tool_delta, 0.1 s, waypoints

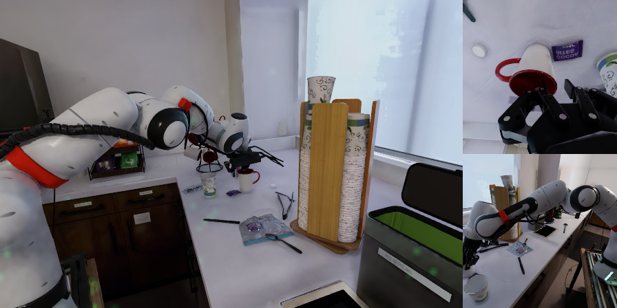R 12 411 1102, -4 91 42, -96 8 -27, 41. Camera 511, -1 27 96, 100 5 0

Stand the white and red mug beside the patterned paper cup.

R500497502501501500459
